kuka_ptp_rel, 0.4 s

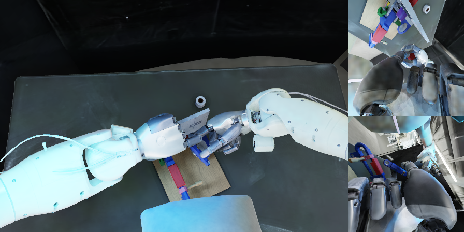R joints 111 -40 -41 91 -2 42 0, 343 -25 259, -73 68 0, -36 -39 85, 27, tips -42 -77 198, -38 -110 197, -20 -77 98, -1 -80 91, 17 -86 81. L joints 138 -47 -52 123 -113 -21 -2, 376 9 290, 34 -39 -86, 34 -80 50, 17, tips -43 85 193, -43 111 194, -20 75 101, 1 78 94, 18 84 83. Camera 176 51 1037, 33 -2 -94, -6 -100 0

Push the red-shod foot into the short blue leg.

R: PTP_REL {A1 -0.94, A2 0.43, A3 0.16, A4 -6.07, A5 -0.91, A6 5.23, A7 1.03}
R: GRIP(30.0)
L: GRIP(0.0)
